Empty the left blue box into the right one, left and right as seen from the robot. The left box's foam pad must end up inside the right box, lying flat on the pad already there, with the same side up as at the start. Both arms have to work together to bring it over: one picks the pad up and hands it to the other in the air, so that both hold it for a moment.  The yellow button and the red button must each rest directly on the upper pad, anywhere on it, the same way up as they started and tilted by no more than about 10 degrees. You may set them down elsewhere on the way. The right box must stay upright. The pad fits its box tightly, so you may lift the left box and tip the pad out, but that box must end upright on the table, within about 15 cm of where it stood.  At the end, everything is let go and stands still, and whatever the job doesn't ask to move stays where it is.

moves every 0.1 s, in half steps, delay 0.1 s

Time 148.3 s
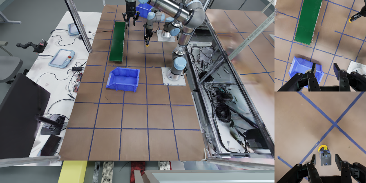C562 R547741570500600500575500566053 L495644490500600500595500530050

R500518500
R500518500
R500516500
R502510500502500500460
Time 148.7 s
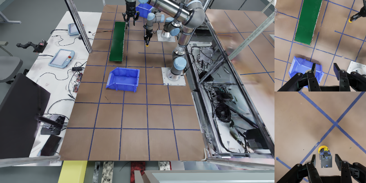C562 R547743570500600500575500566053 L495644490500600500595500530050

R502504500502500500460
R502500500502500500460
R500496500
R500494500500500500460
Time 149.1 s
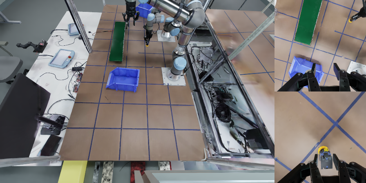C562 R547744570500600500575500566036 L495644490500600500595500530050

R500494500500500500470
R500482500500500500470
R498470500500500502470
R498464500
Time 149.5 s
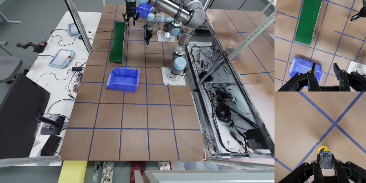C562 R548743570501600500575499566029 L495644490500600500595500530050

R498458498
R498454498
R498454498
R498464500
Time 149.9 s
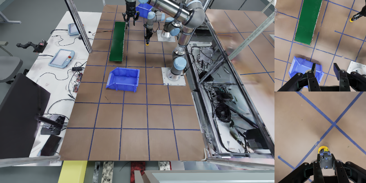C562 R548739570500600500575500566029 L495644490500600500595500530050

R498476500
R498484500
R498490500
R498494500
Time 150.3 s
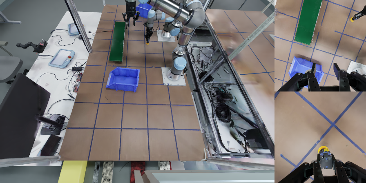C562 R548736570500600500575500566029 L495644490500600500595500530050

R498496500
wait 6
R494498502
R472492515500502498490
R439482536500504498490
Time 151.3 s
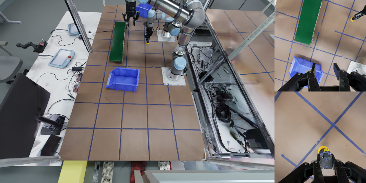C562 R547735570500600500575500566029 L495644490500600500595500530050

R400470565500508498490
R363458600500512498490
R330446641500514500490
R308436688500516500490
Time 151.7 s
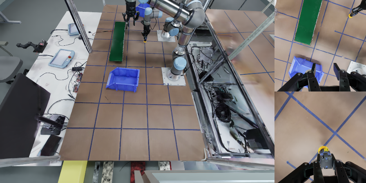C562 R536731577500600500577500564029 L495644490500600500595500530050

R347448659500514500490
R342442699498516498490
R346436745498516498490
R380448704498514498490
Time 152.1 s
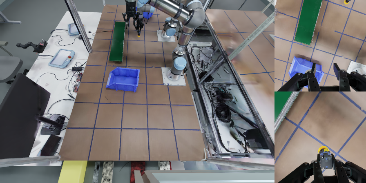C562 R516724598500600500581500559029 L495644490500600500595500530050

R382440758500516500490
R420458697500512500490
R424448755500514500490
R448462698500512500490
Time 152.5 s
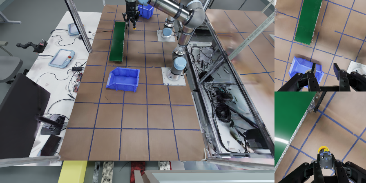C562 R501717625500600500584500554029 L495644490500600500595500530050

R454450764500514500490
R473462705500512500490
R487452771500514500490
R497464710498512498490
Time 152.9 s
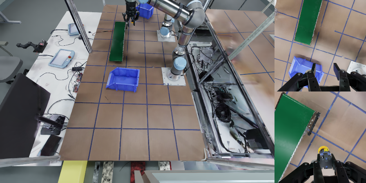C562 R495712653500600500587500550029 L495644490500600500595500530050

R519454770498514498490
R523466707498510498490
R548456761500514500490
R544468701500510500490
